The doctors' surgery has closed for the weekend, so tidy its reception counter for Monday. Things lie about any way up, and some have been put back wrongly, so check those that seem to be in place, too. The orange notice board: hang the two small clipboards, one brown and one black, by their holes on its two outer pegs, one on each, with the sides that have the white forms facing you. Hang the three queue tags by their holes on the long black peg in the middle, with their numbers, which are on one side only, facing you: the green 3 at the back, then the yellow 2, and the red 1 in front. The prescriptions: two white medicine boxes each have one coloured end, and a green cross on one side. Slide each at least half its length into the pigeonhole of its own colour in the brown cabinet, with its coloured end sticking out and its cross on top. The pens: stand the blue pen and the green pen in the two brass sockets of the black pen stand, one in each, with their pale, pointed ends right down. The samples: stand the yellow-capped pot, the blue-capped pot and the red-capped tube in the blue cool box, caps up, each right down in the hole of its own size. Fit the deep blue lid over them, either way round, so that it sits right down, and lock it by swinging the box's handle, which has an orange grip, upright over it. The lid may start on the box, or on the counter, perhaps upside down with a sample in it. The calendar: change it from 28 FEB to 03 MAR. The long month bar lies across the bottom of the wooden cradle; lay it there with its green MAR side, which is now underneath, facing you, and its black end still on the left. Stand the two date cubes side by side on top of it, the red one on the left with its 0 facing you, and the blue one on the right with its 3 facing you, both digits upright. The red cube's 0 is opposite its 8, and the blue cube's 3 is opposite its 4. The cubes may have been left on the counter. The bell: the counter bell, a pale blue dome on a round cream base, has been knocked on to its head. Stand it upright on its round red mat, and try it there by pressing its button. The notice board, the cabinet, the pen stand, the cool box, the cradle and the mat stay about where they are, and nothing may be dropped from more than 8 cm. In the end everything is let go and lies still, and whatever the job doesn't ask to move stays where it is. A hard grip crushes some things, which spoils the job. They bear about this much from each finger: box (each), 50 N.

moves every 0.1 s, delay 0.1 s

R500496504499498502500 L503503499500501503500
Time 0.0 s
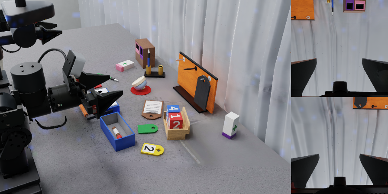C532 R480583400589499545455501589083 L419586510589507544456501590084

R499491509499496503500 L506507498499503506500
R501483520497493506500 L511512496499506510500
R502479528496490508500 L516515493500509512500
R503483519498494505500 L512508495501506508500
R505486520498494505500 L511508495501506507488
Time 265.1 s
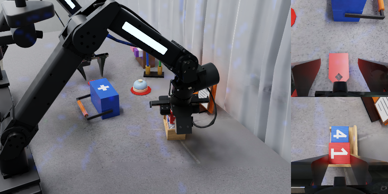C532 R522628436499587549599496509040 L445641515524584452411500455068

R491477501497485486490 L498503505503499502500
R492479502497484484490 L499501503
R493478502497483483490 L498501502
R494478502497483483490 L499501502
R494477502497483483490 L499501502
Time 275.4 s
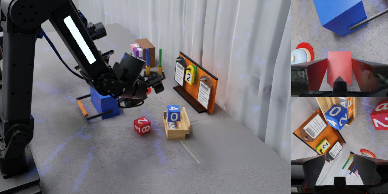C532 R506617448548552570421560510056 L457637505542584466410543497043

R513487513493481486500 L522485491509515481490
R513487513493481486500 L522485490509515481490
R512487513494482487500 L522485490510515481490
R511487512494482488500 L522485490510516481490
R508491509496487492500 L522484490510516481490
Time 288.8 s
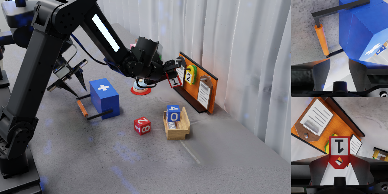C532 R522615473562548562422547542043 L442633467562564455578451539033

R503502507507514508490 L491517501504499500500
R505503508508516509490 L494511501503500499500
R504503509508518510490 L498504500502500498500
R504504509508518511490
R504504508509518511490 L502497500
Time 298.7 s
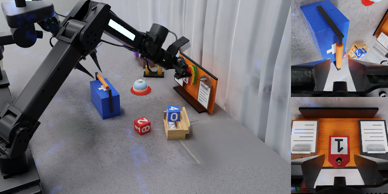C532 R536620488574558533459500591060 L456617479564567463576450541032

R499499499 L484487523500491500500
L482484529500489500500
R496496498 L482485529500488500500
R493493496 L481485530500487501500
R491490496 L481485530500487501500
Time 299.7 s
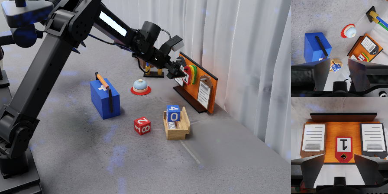C532 R529616481575559530462501593060 L439604506572568489557450565032

R485491467502509497500 L482482531500487500500
R486494467502510497500 L482483529500488500500
R485497467502511496500 L483483527500489499500
R485500467502510496500 L484484525501490499500
R486506469502509496500 L489487519501493499500
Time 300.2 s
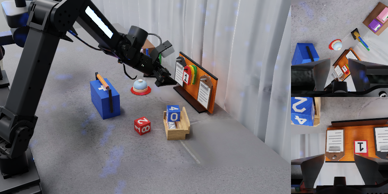C532 R521616465580556520475502597060 L429598520572569505542451576032

R488512471502509496500 L492490513500495499500
R488516473502508497500 L494491509500496499500
R490516478502507497500 L498493505
R494513484503506497500 L500494502
R495511488502505497500 L501495501
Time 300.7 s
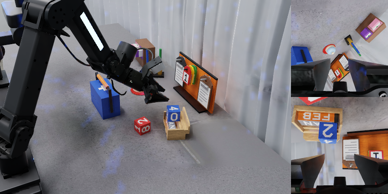C532 R515624452584553511486501599060 L426595525572569510536451579032

R495511489501504498500 L501495501
R496509491501503498500 L502495501
R497506493 L502495501
R498505494 L501497501
R498504495 L501498500
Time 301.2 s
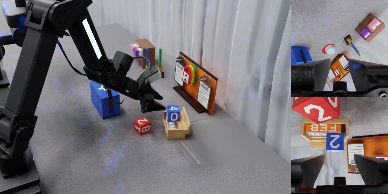C532 R513629449585551509489500599060 L426595525572569510536450579032

R498505494500502499500
R498505493500503499500
R497505493500503499500
R498503495
R499500498
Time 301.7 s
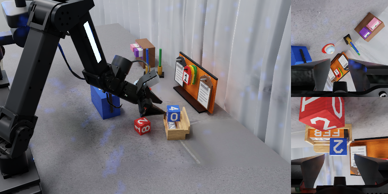C532 R512632447586551508491500600060 L426594526572568510536450579032

R499499499
R499499498
R500499498
R500499498
R500499498
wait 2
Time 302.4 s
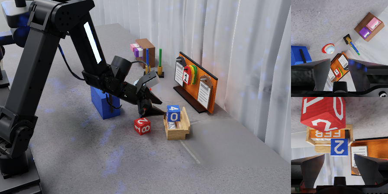C532 R512632446586551507492500600060 L426594526572568511536450579032

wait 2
R503501501500500500505 L509502498499503501500
R506503501500500500505 L518503495498506502500
R512506502 L528506492497509503500
R516510501 L533508490496511504500
R515510502 L531508491496510504500
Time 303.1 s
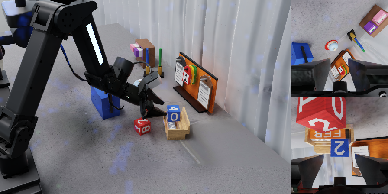C532 R515633446586550506493500600065 L434596523571570501544454577032

R512508503 L523507493497507503500
R511507503 L517506493497506503500
R508506503 L509504496498504502500
R505505502 L503503497
R503503502500499500465 L499502498
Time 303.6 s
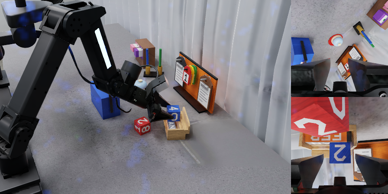C532 R520636446586550506494500600065 L443598521568572492553458574032

R502502502500499500465 L499502498
R501502502500499500478 L499502498
R501502501500499500490 L499502498
R501502501500499500490 L499502498
R500502501500499501490
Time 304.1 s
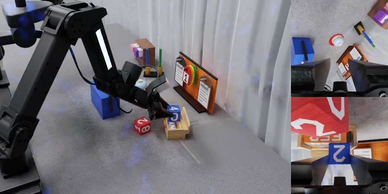C532 R521636447587549506493499600040 L443598521568573491554459574032

R500499501
R499497501
R499490500
R500483500
R500482499
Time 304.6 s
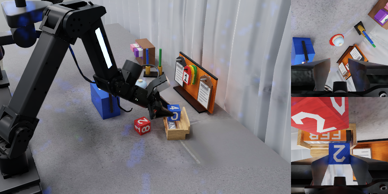C532 R521634447586551507492499600040 L443598521568573491554459574032

R500486498500500501490
R499489491498501506490
R498490486498501511490
R497493479498503516490
R495497476498504520490
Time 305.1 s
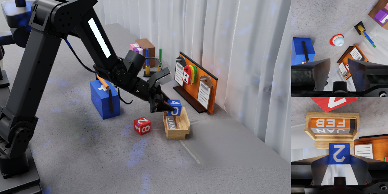C532 R520629444581558506492501600040 L443598521568573491554459574032

R493500474497504522490
R491500473497504522490
R490500473497504522490
R490499473497504522490
R490499473497504522490
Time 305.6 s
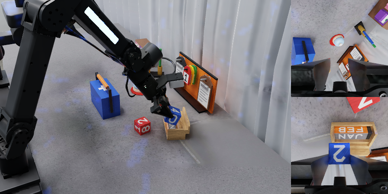C532 R518628432557582499497503600040 L443598521568573491554459574032

R490498473497504522490
R490500473499504522490
R489503473500505522490
R488506474501507521490
R488507477503508520490
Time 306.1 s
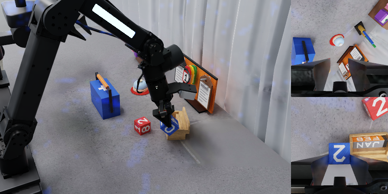C532 R515628420526596495504504600040 L443598521568573491554459574032

R489508478504509520490
R490509479505509520490
R491509479505510519490
R490509479505510520490
R490508480505510520490
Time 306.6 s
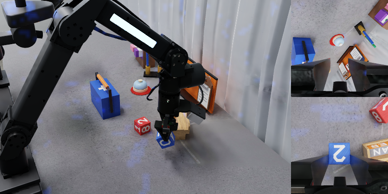C532 R512632410497600502519499598040 L443598521568573491554459574032

R489508480506510520490
R488507480506510520490
R488507480506510520490
R488506480506509519490
R488505482506509518490
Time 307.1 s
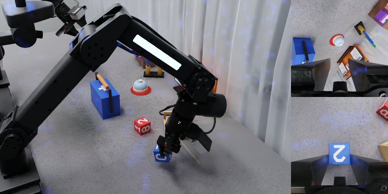C532 R510637400470594514536498593040 L443598521568573491554459574032

R491502489503505513490
R491500494502503510490
R492498496502503508490
R493502497502503507490
R494506497501501505490
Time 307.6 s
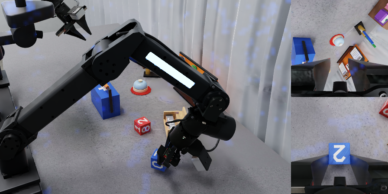C532 R508640396458588522543499590040 L443598521568573491554459574032

R495507500
R496503501
R497503501
R497504501
R496505501
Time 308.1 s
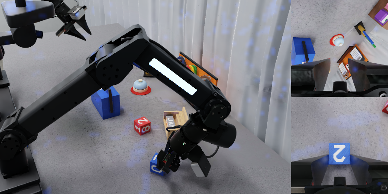C532 R508643395456587522544499590040 L443598521568573491554459574032

R496503501
R496503501
R496503501
R496503501
R496503501
R496503501
R496503501
R496502501
R496502501
R496502501
R496503501500500501518 L508502495499501501500
R496503501500500501518 L516505490497502503500
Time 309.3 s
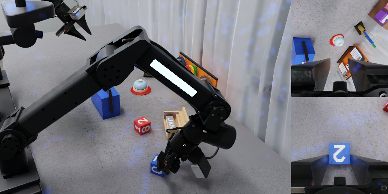C532 R508644395456587522544499590042 L443598520568573490554459573032

R497500500499500502513 L524506485495503505500
R500496500 L528508483495502506500
R499495499 L529510480494503507500
R498496499 L518506489496501505500
R501493498 L517506489496501505500
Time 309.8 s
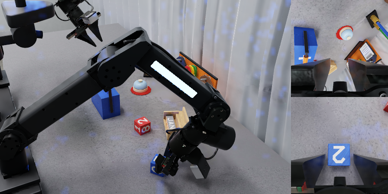C532 R508644395455587522544499590057 L455602511561577479563469572032

R504488497 L523507485496502506500
R505485495 L529510480495503507500
R501489495 L519507487496501506500
R502488498499502501500 L519508488496501506500
R504485501498504500500 L524509484495502507500
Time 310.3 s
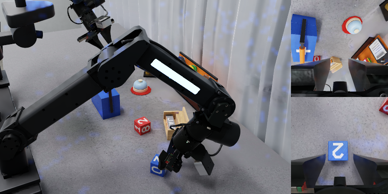C532 R510640395456587523544499590057 L465605504553579470569480570032

R506482502498505499500 L528511480494503507500
R506483512496511498500 L522509482495503506500
R506484522494516497500 L518507485495502505500
R506487531493520496493 L509504492497501504500
R506490533492522496493 L503503497
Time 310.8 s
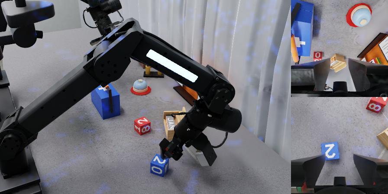C532 R513635400461589524556502583056 L476609496545581462573490567032

R507490532492523496489
R507490531492524495492
R507490531492524495483
R508491530492524495486
R507494530493524495492
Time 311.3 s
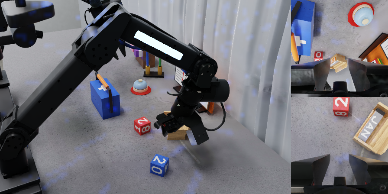C532 R515631417475594524580506559035 L476609496544581462574492567032

R507496529493524495500
R508501528495524495500
R508504525497522496500
R507504518499517497500
R506504513499514497500
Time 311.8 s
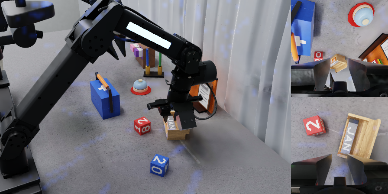C532 R517632431488596525595504531031 L477609496544581462573492567032

R505506510499512498500
R504505509499510498500
R503504508500509498500
R503504506499508498500
R503503505499506498500
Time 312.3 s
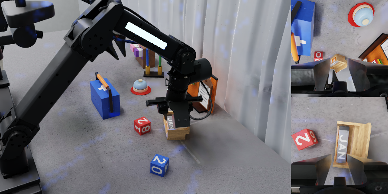C532 R518635437494596527599502516031 L477609496544581462573492567032

R503502504499506499500
R502503504499506499500
R503503504499506499500
R502502502499504499500
R502501499
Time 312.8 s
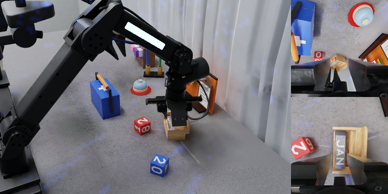C532 R519636440497596528600500508031 L477609496544581462573492567032

R502499497
R501500497
R501500497
R501499497
R501499498
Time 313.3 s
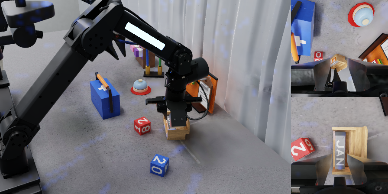C532 R519636440498596527600500507031 L477609496544581462573492567032

hold
hold
hold
R500507502 L506500491500504499507
R500515505 L512500483500508499507
R500517505 L517500472499513499500
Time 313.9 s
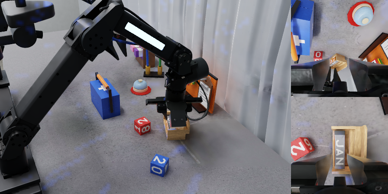C532 R519637440498596527600500507031 L478609495543581461575492566036

R499515504 L519500467498515499500
R500510503 L518500467498515499500
R500508502 L513500472498513499500
R500507501 L510500477498511499500
R499506501500499500483 L505500486498507499500
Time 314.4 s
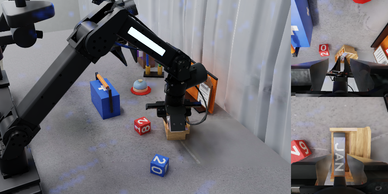C532 R519642441499596527600500507031 L487610482536580452586492551038

R499505501500499500483 L500500493499504500500
R500504501500499500490 L499499497
R499504501500500500491 L499499498
R499501501500500500491 L499500498
R499499500 L499500498
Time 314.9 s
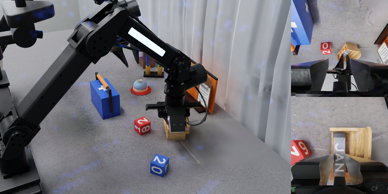C532 R519642441499596527600500507024 L488609480534580451588492547038

R499492501 L500500498
R499486501 L500500498
R500475501
R500468501
R498473502
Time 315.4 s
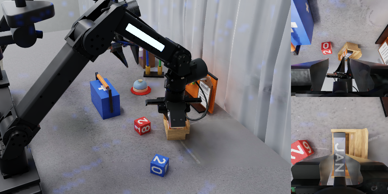C532 R519636441499596527600500507024 L487610480534580450588492547038

R497482502501498501490
R488486512505494501490
R480483521509491502490
R475482530512487501490
R474485532513486501490
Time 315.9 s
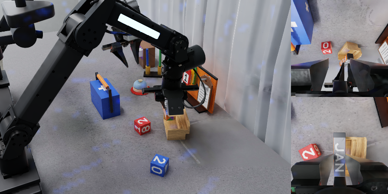C532 R515627446496595532599500513024 L488609480534580450588492546038

R479489527511488500490
R479488527512489500490
R478487528512488500490
R479487527512488501490
R481489524511489500490
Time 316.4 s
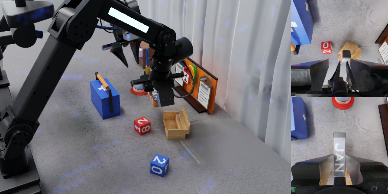C532 R504622458488588545595497531024 L488609480534580450588492546038

R484490520509491500490
R487491517508493500490
R488492516507493500490
R491493513506494500490
R494494510505496500490
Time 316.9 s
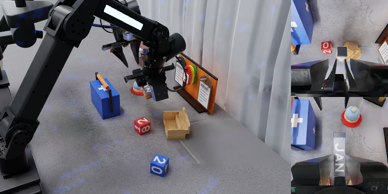C532 R497619465481583552591495541024 L488609480534580450588492546038

R495494509505497500490
R495494509505496500490
R494494509505496500490
R494494509505496500490
R494494509505496500490
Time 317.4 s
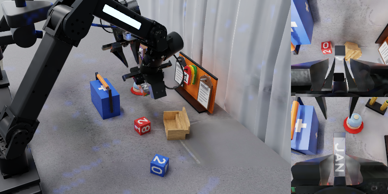C532 R494618468479581555589493545024 L488609480534580450588492546038

R496495507504497500490
R497496505503498500490
R499497503
R499497503
R499497503
R499497503
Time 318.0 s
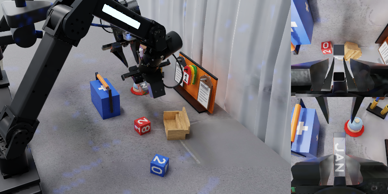C532 R493618469477580556588493546024 L488609480534580450588492546038

R500497503
R500498502
hold
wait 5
L502506496499500499500
L504511493
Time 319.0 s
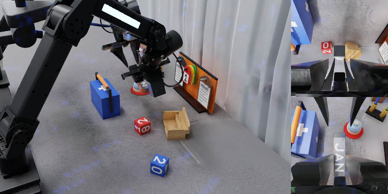C532 R493617470477579557588492547024 L488610479534580450588492546038

L507517488498500499500
L509519486497499499500
L509516489498499498500
L507511492
L505506496499499499500
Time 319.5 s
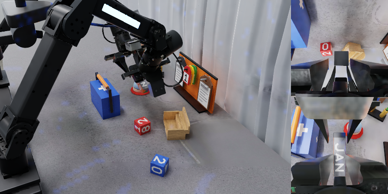C532 R493617470477579557588492547024 L490617474535578447588492546038

L504505497
L502503499499499500475
L502500500500499499475
L501499500500499499485
L500499499499499500490
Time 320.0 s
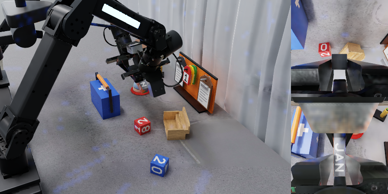C532 R493617470477579557588492547024 L491619473535577447588491546024

L500499500500499500490
L500499500500500500490
R500500500500500500514
R500500500500500500513
R500500500500500500509
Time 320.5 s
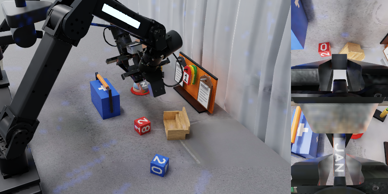C532 R493617470477579557588492547030 L491619473535577447588492547024

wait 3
R501498497 L501499500500499500490
R502495495 L501499500499499501490
R503489491500500498500 L501500501497495505490
R505483487501499497500 L500501501495492508490
R504485487504497493500 L498504501493488512490
